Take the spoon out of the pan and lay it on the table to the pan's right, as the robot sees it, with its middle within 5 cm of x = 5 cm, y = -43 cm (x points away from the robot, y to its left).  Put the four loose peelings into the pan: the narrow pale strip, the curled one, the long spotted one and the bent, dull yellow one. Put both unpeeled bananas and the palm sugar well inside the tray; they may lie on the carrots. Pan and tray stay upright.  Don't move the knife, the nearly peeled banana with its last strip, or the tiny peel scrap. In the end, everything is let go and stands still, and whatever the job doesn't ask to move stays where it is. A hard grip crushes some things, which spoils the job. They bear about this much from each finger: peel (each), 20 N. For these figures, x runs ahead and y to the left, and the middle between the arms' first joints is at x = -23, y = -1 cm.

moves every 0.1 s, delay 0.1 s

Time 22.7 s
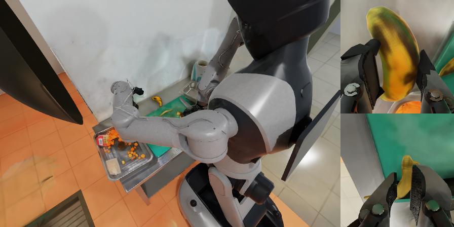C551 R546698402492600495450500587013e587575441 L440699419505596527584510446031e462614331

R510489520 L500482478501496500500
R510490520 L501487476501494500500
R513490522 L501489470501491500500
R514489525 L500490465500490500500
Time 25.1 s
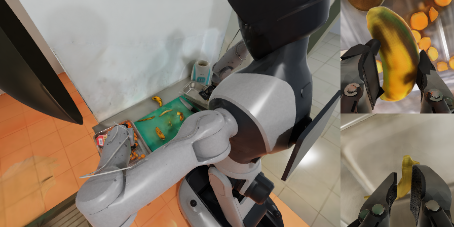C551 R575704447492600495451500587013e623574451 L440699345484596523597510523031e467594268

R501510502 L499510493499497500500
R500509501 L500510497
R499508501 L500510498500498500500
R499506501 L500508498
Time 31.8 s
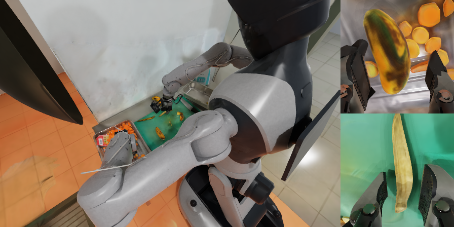C551 R493710424485598490447500585033e564600425 L440707342483596521595511529052e466597269

R500500500
R500500500
hold
hold
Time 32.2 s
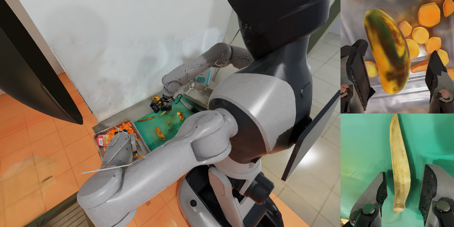C551 R492710424485598490446500584034e564600425 L440707342483596521595511529052e466597269

R500500500500500500495
R500500500500500500495
R500500500500500500490
R500500500500500500490
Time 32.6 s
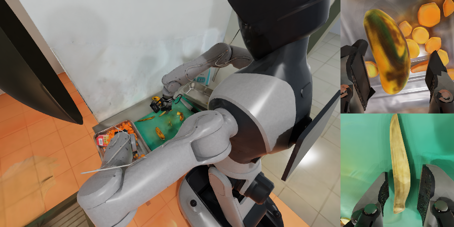C551 R492710424485598490446500584028e564600425 L440707342483596521595511529052e466597269

R500500500500500500490
R500500500500500500490
R500500500500500500491
R500500500500500500494
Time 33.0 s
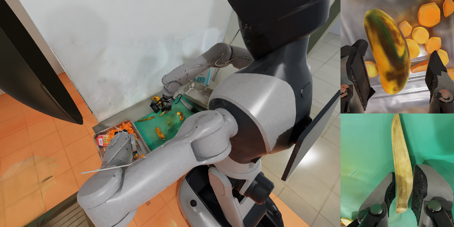C551 R493710424485598490446500584016e564600425 L440707342483596521595511529052e466597269

R500500500500500500495
R500500500500500500495
R500494500500500500505
R500487500
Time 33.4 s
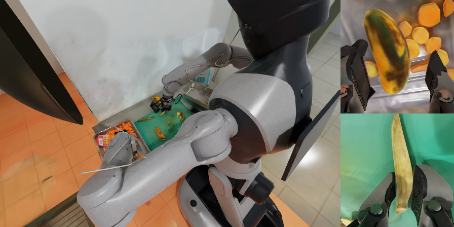C551 R493710424485598490446500584016e564599425 L440707342483596521595511529052e466597269

R499473500
R499463502
R498474503
R498490503
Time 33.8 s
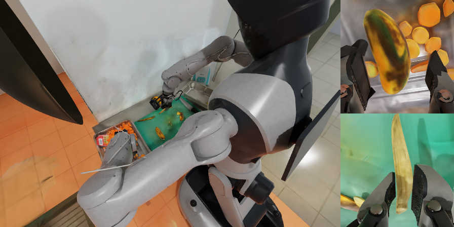C551 R493700423485598490446501584016e565593426 L440707342483596521595511529052e466596269

hold
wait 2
R505498502 L501494501501499500500
R509497504 L502488502
R517494508 L505480512502497500500
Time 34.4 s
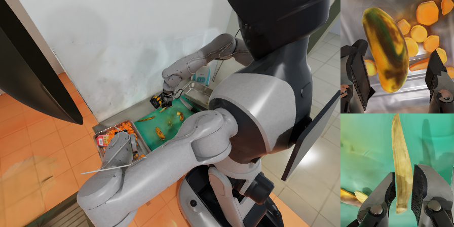C551 R494699424485598490446501584016e567590428 L441706342483596521595510529052e466596269

R524492512 L507474522503496500500
R527492514 L509473526504498501500
R527492514 L509478528503498501500
R527492513 L511484531503497500500
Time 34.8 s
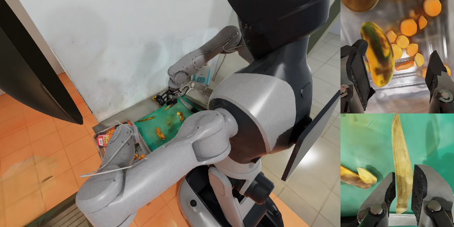C551 R503696427485598489446501584016e573584432 L444697349482595524594510534052e466595269

R527492513 L512486535503498500500
R527492513 L513489535503498500500
R527492513 L513491537503498500500
R527492513 L513492536503498500500
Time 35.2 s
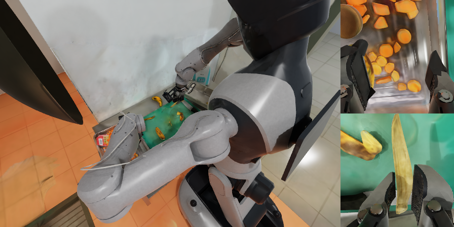C551 R514694432485598489446501584016e580577437 L449693362480595526592509538052e463599275

R527492514 L512493536503498500500
R527492513 L511495535502498500500
R527493513 L511496536503497501500
R527493513 L511497536503497501508e496520526
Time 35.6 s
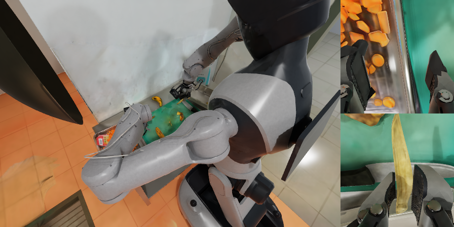C551 R525691436485598490446501584016e589572440 L454691376479594528590508542052e460605285

R527493513 L512498536503498500508e497521527
R526493512e528493509 L513499534503497499505
R527494512e529495509 L512499534502497500500
R527494511 L511499536502498500500
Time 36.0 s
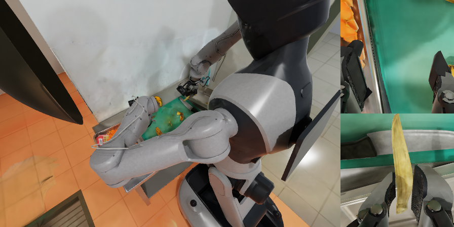C551 R536689441485598490446500584016e598568443 L459691390477592531588506546060e458612296

R527494511 L511500536503498500500
R527495512 L511501534502497500500
R528496512 L512501535502497500500
R528497512 L511501535503497501500e509519530
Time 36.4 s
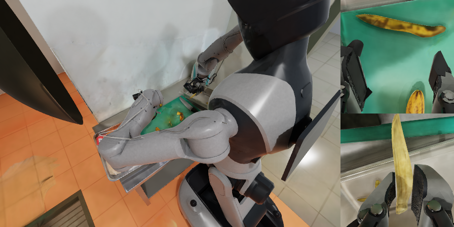C551 R549687446485598490446500584016e609566445 L464691406476591533586505550060e460618311

R528498511 L511502534503497501500e511520528
R527500511 L513504533502497499500
R527501511 L512503534502497499500
R525507510e525507505 L511502534502497500500
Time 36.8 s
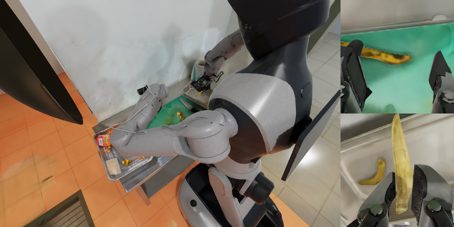C551 R559687450485598490446500584016e617565446 L468693418474590535585504553060e463624322

R524512510e522511506 L510502535503497501500
R524516508 L510503535503497500500e519516528
R517522505 L510504534502497500500e522517528
R511527503 L513507533502497499500
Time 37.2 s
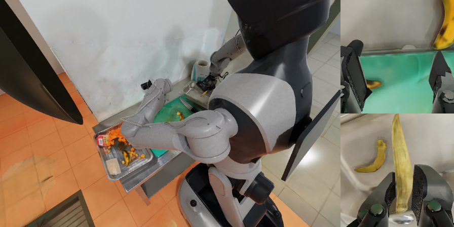C551 R567692454485598490446500584016e625568448 L472694433471588537582503557060e470629334

R509528502 L513507532502497499500
R506518501 L507503519
R503515500 L505502516501498500500
R500516501 L503503519e518508515
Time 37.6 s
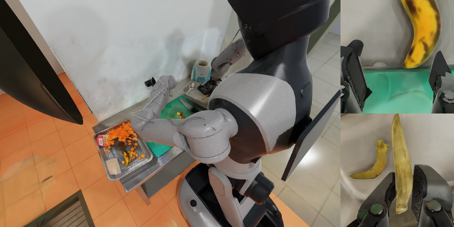C551 R570701454485598490446501584016e623574450 L477697443471588538580501559060e477632343

R501517500 L506503520502499500500e519509514
R500513500 L506504512
R500510500 L503504509
R499508501 L502503509500499500500
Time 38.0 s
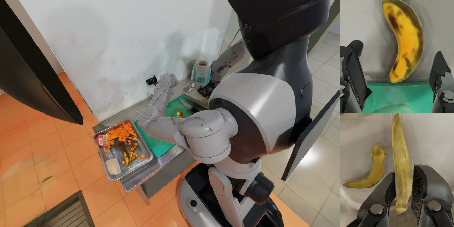C551 R571706454485598490447501585016e622578452 L478698449470587539580500560060e483634348

R499507501 L502502508
R499507501 L502501508e511506505
R499507500 L501501508501499500500e511507504
R499506500 L504504505
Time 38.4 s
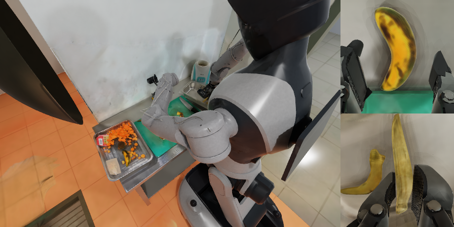C551 R571709455485598490447501585016e621580452 L479699453469587539579501561060e487635351

R499504500 L501503504
R498503501500500500514e502505501 L500501502
R498503501500500501514e502505501
R499502501500500501510
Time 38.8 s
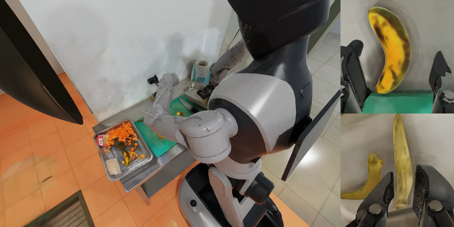C551 R571711454485598490447501584023e620581453 L480700454470587539579500561060e489636352

Le503504499
Le503504499
hold
hold
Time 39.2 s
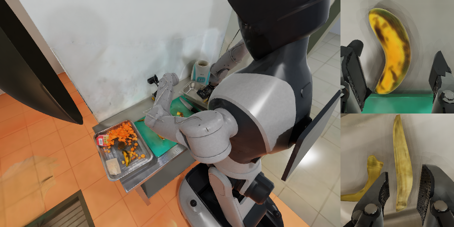C551 R570711454484598490447500584029e620582453 L480700454470587539579500562060e490637352

hold
hold
hold
hold
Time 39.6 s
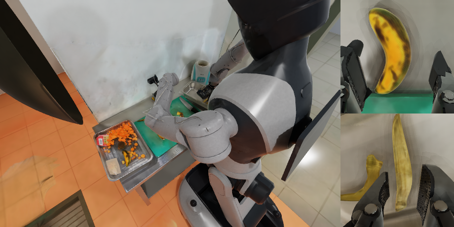C551 R570711455484598490446500584029e620582453 L480700454469587539579500562060e490637352

hold
L498509500
L496518499
L496524497
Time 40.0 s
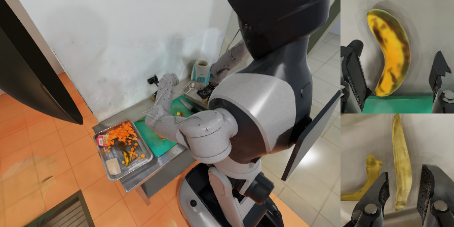C551 R570711455484598490446500584029e620582453 L479702454470587539579500561060e491637352

L498524498
L500515499500499500494
L500505499500499500494e506505499
L500500500500500500488
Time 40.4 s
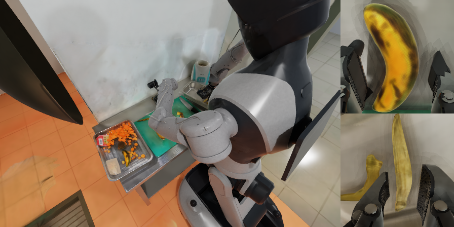C551 R570711455484598490446500584029e620582453 L479709454469587539579500562056e493640352

L501501499500500499488
L500500500500500500488
L499500500500500500488
L499500500500500500488
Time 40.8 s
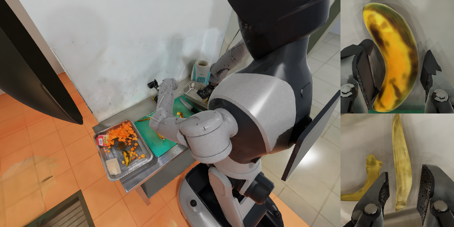C551 R570711455484598490446500584029e620582453 L479710454470587539579500562040e494640352

L499500500500500500488
L499500500500500500488
L499500500500500500488
L499500500500499500494
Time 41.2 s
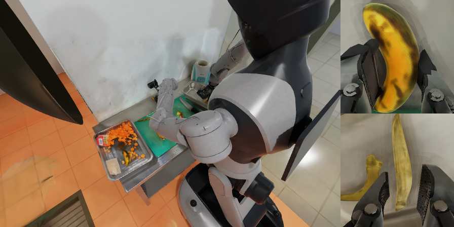C551 R570711455484598490446500584029e620582453 L479710454470587539579500562033e494640352

L500499500500499500494
L500493500500500501494
L500487500500500501504
L500473501
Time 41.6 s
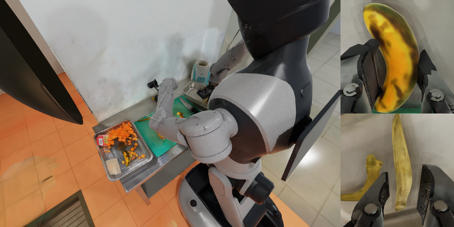C551 R570711455484598490446500584029e620582453 L479708453469587538578500562033e493640352

L500463501
L499474503
L500491503e501502499
L501500500e504504498
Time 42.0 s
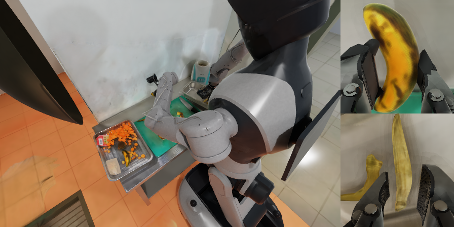C551 R570711455484598490446500584029e620582453 L478698454469587539578501562033e490637351

L503501500
hold
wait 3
R500497500 L500500498
R500494500500501501500 L499499496
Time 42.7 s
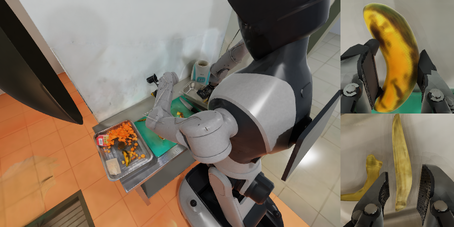C551 R570711455484598490446500584029e621581453 L479698453469587539578500562033e490638350

R495481497 L494498486500499500500
R492470495500502501500 L489496476500498500500
R488465496501502502500 L487497473e490513474
R481469493501502503500 L488497474500499500500e494514474
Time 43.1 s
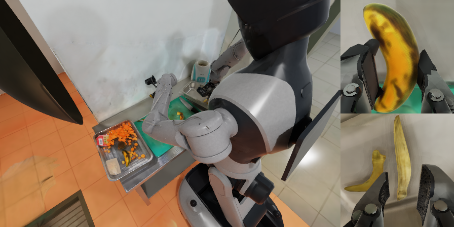C551 R569703454483598491448499586029e623577451 L476697447468587538578501563033e486640345

R474473489500502503500 L490497474
R472476488500502502500 L489496474501498500500
R469482487500501502500 L488496474
R467487486501501502500e486499499 L489497474500498500500
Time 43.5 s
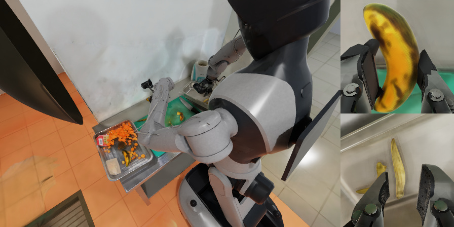C551 R559693450480598491452498588029e622571449 L471696436468587538576500564033e483644334

R467489485501501502500e485501500 L488497474e498509475
R467493483500501502500 L488497474e501510475
R466495484500501502500 L489498473500498499500
R467497484500501501500 L488498473
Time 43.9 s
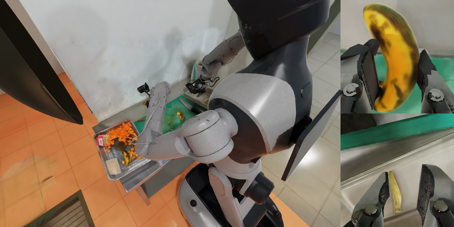C551 R546690445477597493455496589029e615571449 L467695426467587537575500566033e481646324

R466499484500501501509 L488497474500498500500
R466501483500501502509 L488498473
R467501483500501502506 L489498474500498500500e501504474
R467502483500501501500 L489498473e504505474
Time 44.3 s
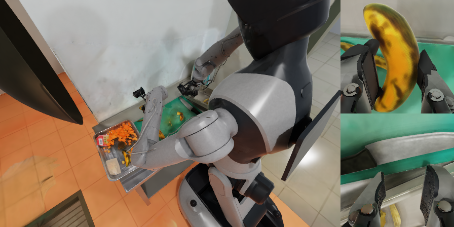C551 R532689439474596494458494590037e605574448 L462694415466587536574500568033e478646314

R466503484500501501500 L489499473501498499500
R466504483500501501500 L487499473
R467505483500502502500 L488499474
R466505482e477516494 L488499473500498500500
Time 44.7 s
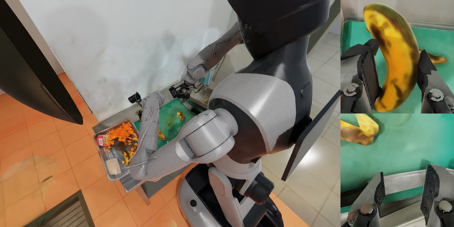C551 R519690434472596495461493592038e594577445 L457693404466587536572499569033e479646304

R467506483500501501500 L488499473
R466507482500502502500 L488500474
R467507482500502502500 L488501473500499501500e507499476
R468507482 L488501473500498501500e508500476
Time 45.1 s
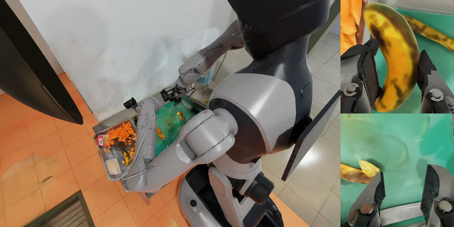C551 R505693428469595497464491593038e585584442 L452693394466587536571499570033e479644293

R468508482499501501500 L489503473
R467508482499502502500 L488503473500498500500
R467508482e472511477 L488504473
R467509482500502501500e472510474 L488505474
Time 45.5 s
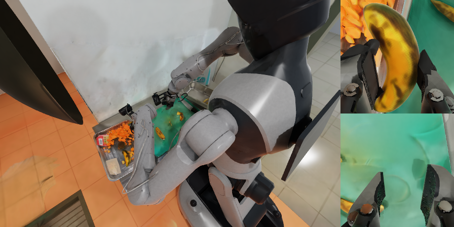C551 R492696422467594497467491594038e575590436 L448695383465587535569499572033e481643284

R467510483501501502500 L488507474500498500500
R469510483501501502500 L489508475e512500482
R483507488 L494505485e510502490
R485505488 L496507489
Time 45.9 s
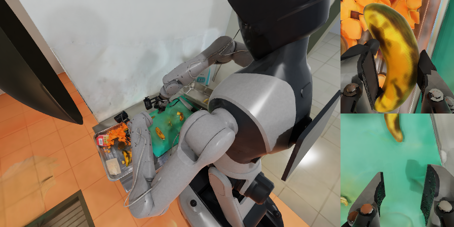C551 R480699417465594499469489594038e566596427 L443698373464587534568500573033e484641276

R482506490499501500500 L495509489500499500500
R482506489499501501500 L495510487
R488505490 L496507491
R490503492e492504486 L497506495
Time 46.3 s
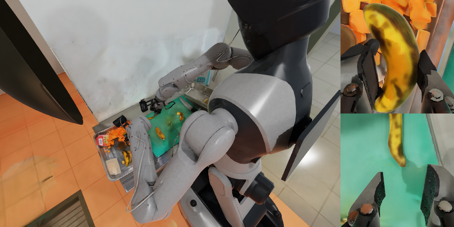C551 R473701414464593500471489595038e562600421 L442701369464587534567499574033e486641273

R491503494500501500500e492504486 L498507497
R492502495 L498506498
R493503494 L499506498500499500500
R494503495 L499506499
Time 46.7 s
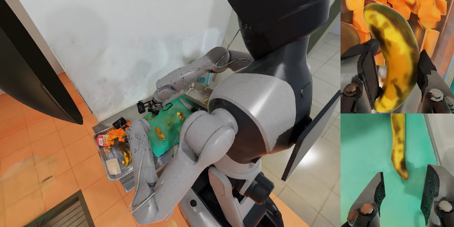C551 R470702413464593500472489595038e559603417 L441703368464587533567500574033e487642272

R494503495 L499506499
R496502495 L500505498
R498501496 L500503499500500500520
R500501498 L500503500500500500520
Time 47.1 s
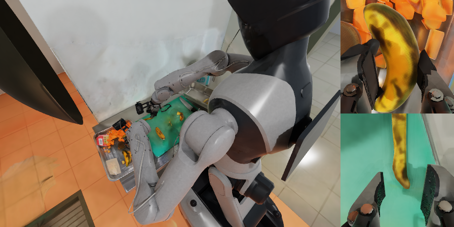C551 R468703411464593500472489595038e558605415 L441705368464587533567500575036e488642272

L500501500500500500514
hold
hold
hold
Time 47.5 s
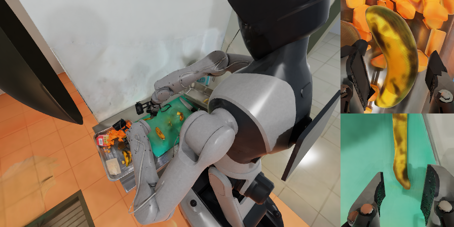C551 R468703411464593500472489595038e558605414 L441706367464587533566500575052e488642272

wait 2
R500503500499500502500
R500506500498499504500
R502506502499499503500
R502506503499499503500
R501506502499499504500
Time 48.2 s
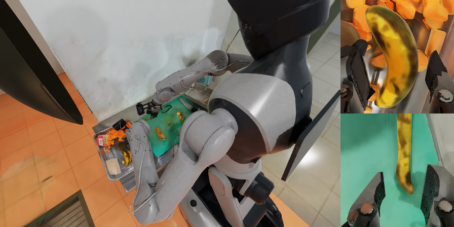C551 R467705410459591497470489595038e559606416 L441706367464587533566500575052e488642272

R502506503
R502506503500500501500
R501507502
R500505500
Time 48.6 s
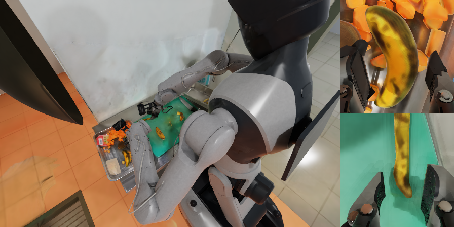C551 R468707411457590497470489595038e560606417 L441706367464587533566500575052e488642272

R499503501
R499503501
R500503501
R499503500
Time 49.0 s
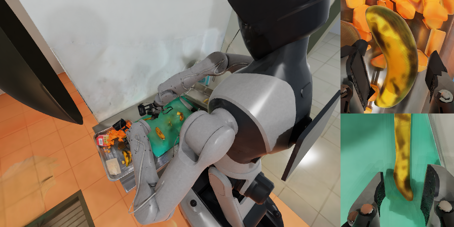C551 R468709412457590497470489595038e559606415 L441706367464587533567500575052e488642272

R499503500
R500500500
R500500500
hold
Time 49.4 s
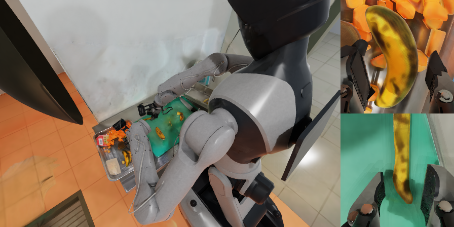C551 R467709412456590497470489595038e558606414 L441706367464587533567500575052e488642272

hold
R500501500500500500495
R500502500499500500495
R500502500500500500490
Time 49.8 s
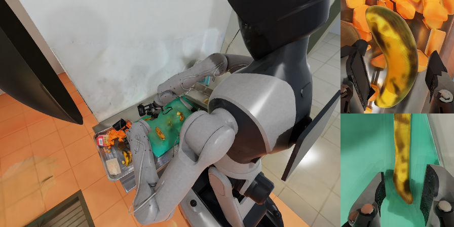C551 R467709411456590496470489595036e558606413 L441706367464587533567500575052e488642272

R501502501501500500490
R501501501500500500490
R501501501500500500490
R501501501500500500490
